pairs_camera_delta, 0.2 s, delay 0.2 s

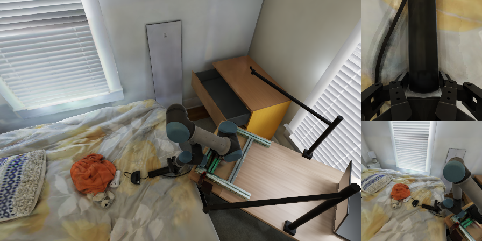R -58 358 1530, -32 45 83, -28 -88 37, 48. Camera 1393, 0 -65 -76

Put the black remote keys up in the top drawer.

position x=+2 y=-1 z=-1 rotation rx=+0.0 ry=+0.0 rz=+0.1 grip=-41
